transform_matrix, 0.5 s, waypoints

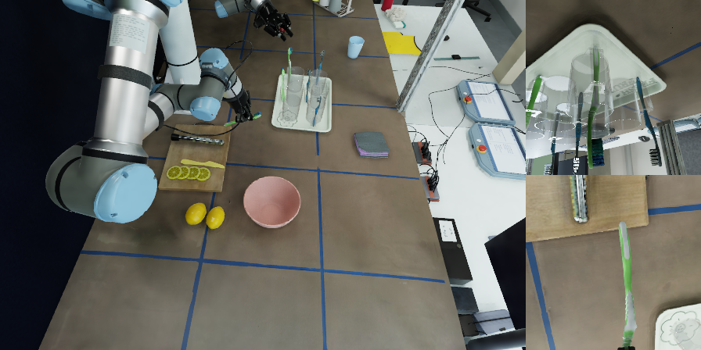R 307 -305 179, 29 24 -93, 10 95 28, 6. L 435 187 214, 68 -57 -47, 67 74 7, 42. Camera 403 -1121 985, -3 57 -82, 100 7 1
right matrix: -0.951 0.102 0.291 0.307 0.176 0.955 0.239 -0.305 -0.253 0.279 -0.926 0.179; gripper: 0.006
left matrix: -0.301 0.672 0.677 0.435 0.362 0.737 -0.570 0.187 -0.882 0.074 -0.465 0.214; gripper: 0.042

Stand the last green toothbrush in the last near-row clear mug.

right matrix: -0.791 -0.326 0.518 0.376 -0.069 0.888 0.454 -0.222 -0.608 0.324 -0.725 0.203; gripper: 0.000
left matrix: -0.302 0.670 0.678 0.435 0.362 0.738 -0.569 0.187 -0.882 0.074 -0.466 0.214
